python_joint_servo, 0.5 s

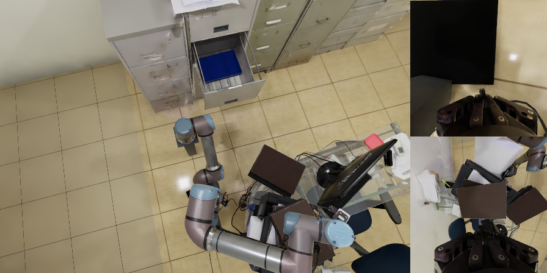R joints 65 -97 68 -82 -95 -28, 480 -413 1335, 28 -24 -93, -1 97 -25, 1. L joints 0 39 36 -175 -89 -9, 139 -272 45, 2 -19 -98, 99 17 -1, 0. Camera 39 -107 2306, 6 23 -97, 97 -26 0
right.servo_j([1.132, -1.692, 1.189, -1.424, -1.665, -0.490])
right.gripper.move(0.001)
left.servo_j([-0.006, 0.682, 0.628, -3.060, -1.548, -0.164])
left.gripper.move(0.000)

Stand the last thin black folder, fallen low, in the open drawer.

right.gripper.move(0.000)
left.servo_j([-0.017, 0.807, 0.401, -2.958, -1.534, -0.181])
